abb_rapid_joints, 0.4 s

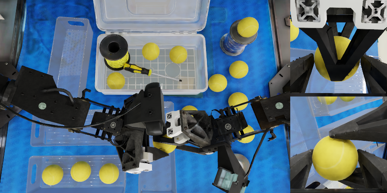R joints 18 -5 34 -1 11 -65, -134 -37 181, -22 73 -64, 22 68 70, 52. L joints -15 5 21 -1 15 -25, -132 -31 182, -20 -74 -65, -95 -3 32, 53. Camera -137 10 678, 20 0 -98, 1 -100 0
T_ROB_R: MoveAbsJ [18.1,-5.4,34.5,-0.6,10.8,-65.0], vmax, fine, tool0;
T_ROB_R: g_MoveTo 52.2;
T_ROB_L: MoveAbsJ [-14.6,5.0,20.5,-0.5,14.9,-24.6], vmax, fine, tool0;
T_ROB_L: g_MoveTo 52.9;

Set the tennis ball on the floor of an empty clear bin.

T_ROB_R: MoveAbsJ [18.3,-5.8,34.7,-2.6,11.2,-63.2], vmax, fine, tool0;
T_ROB_R: g_MoveTo 62.4;
T_ROB_L: MoveAbsJ [-14.8,4.7,21.0,-0.5,14.7,-24.4], vmax, fine, tool0;
T_ROB_L: g_MoveTo 47.1;
